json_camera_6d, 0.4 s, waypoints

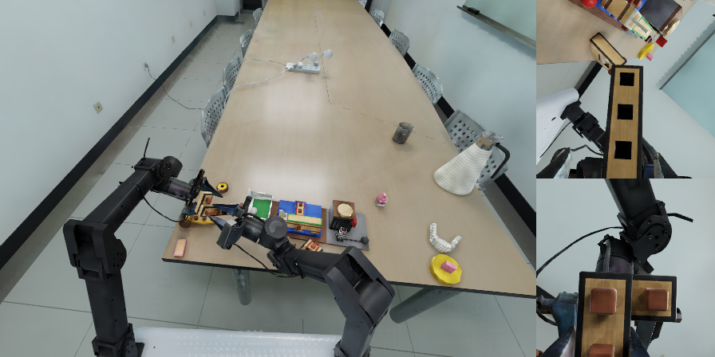R -153 95 675, -91 -42 8, 40 -90 -19, 31. L -167 78 750, 89 38 25, 43 -88 -20, 51. Camera 820, 2 -67 -74
{"right": {"position": [-0.153, 0.095, 0.675], "rotation": [-0.149, 0.147, -0.978, 0.396, -0.897, -0.195], "gripper": 0.031}, "left": {"position": [-0.167, 0.078, 0.750], "rotation": [-0.145, -0.286, 0.947, 0.427, -0.882, -0.200], "gripper": 0.051}}

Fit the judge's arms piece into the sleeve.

{"right": {"position": [-0.153, 0.096, 0.675], "rotation": [-0.151, 0.150, -0.977, 0.396, -0.896, -0.199], "gripper": 0.000}, "left": {"position": [-0.155, 0.081, 0.746], "rotation": [-0.136, -0.266, 0.954, 0.406, -0.893, -0.191], "gripper": 0.052}}
